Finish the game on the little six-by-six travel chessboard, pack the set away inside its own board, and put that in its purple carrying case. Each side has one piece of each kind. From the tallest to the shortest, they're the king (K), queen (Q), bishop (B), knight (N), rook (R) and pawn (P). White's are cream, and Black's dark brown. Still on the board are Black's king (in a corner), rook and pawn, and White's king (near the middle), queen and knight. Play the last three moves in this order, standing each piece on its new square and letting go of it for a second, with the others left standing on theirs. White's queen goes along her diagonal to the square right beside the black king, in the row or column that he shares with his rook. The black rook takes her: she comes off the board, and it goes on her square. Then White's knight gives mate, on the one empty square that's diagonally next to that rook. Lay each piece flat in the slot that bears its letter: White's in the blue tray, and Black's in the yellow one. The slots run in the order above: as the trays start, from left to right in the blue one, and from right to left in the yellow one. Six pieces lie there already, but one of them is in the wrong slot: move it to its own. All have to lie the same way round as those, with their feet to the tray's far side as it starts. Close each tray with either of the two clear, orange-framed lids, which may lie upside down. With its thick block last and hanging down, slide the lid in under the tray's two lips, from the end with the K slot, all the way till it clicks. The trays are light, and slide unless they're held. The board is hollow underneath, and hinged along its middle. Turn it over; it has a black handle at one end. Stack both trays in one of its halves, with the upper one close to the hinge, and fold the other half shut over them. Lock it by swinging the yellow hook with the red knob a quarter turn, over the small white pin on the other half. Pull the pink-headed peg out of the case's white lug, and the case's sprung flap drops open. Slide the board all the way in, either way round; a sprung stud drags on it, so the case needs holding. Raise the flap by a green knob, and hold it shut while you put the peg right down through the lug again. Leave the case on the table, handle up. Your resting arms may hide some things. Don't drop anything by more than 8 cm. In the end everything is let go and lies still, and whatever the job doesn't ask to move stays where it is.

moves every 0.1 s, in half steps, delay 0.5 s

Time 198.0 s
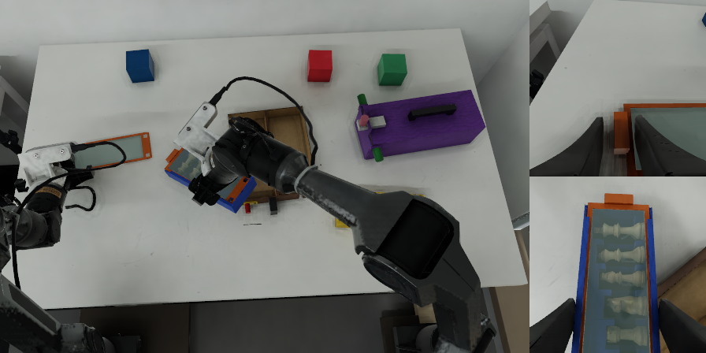C568 R476697328474594522562499579069 L393711343490558581599497515025

R548494546528540508490
R548494546529538510490
R546494545527534511490
R539492543526528509490
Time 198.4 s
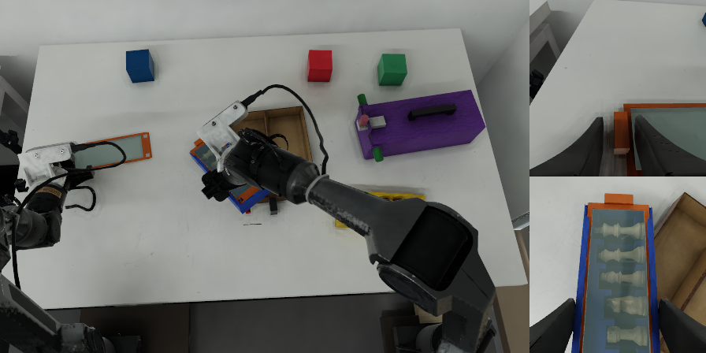C568 R485698331483593533582495557069 L393711343490558581599497515025

R530492540524520506490
R519492536520508502490
R518494534518504500490
R518496534518502500490
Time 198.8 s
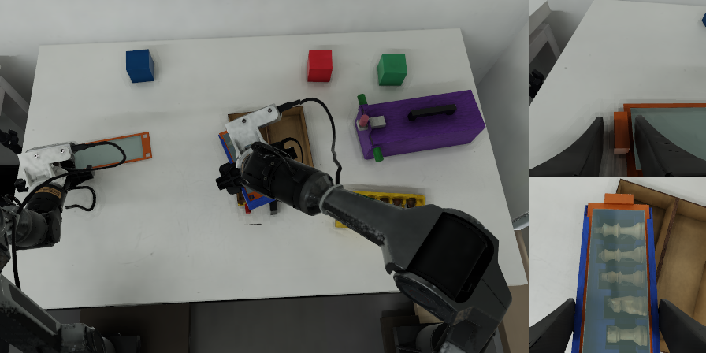C568 R494698334490590544595495531069 L393711343490558581599497515025

R518496534518502500490
R518496534518502500490
R518494534519502497490
R520496533519502497490
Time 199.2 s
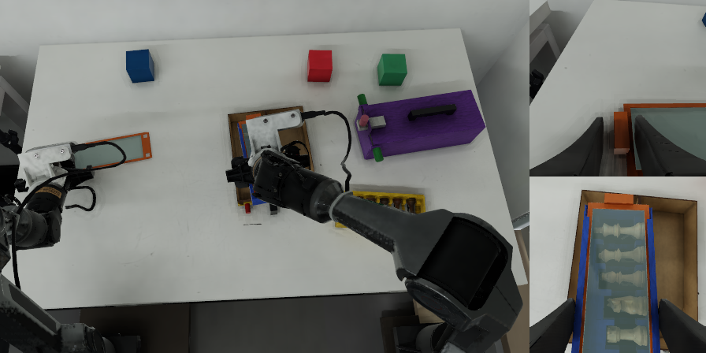C568 R499698336494587549599499515069 L393711343490558581599497515025

R516496531517498496490
R509496529513494494490
R503496526512490493490
R502494524512488493490
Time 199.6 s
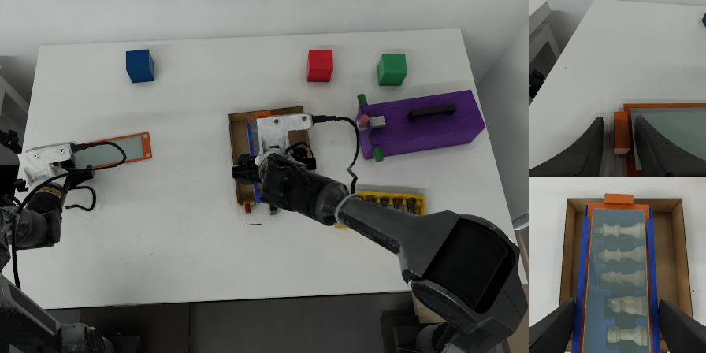C568 R502698337495585553600503506069 L393711343490558581599497515025

R502496524512488493490
R502496524511488491490
R502496522511488491490
R503498516508490491490
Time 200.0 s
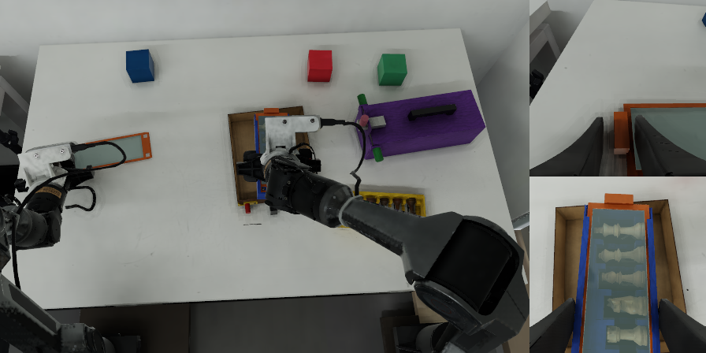C568 R504698338496583555600505500069 L393711343490558581599497515025

R502500512506492492490
R501504507503496495490
R500504503
hold
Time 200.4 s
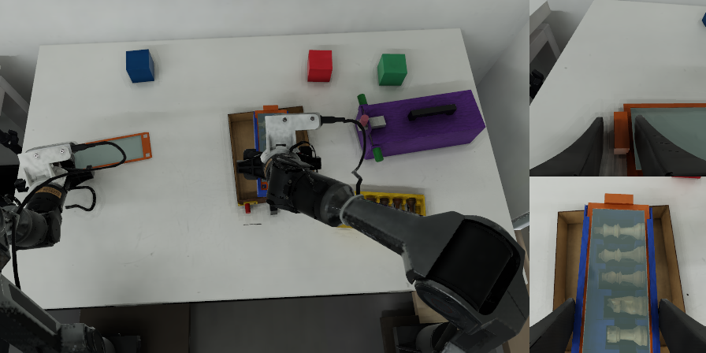C568 R504697339495582557600505502069 L393711343490558581599497515025

hold
hold
hold
R519506505500500500490
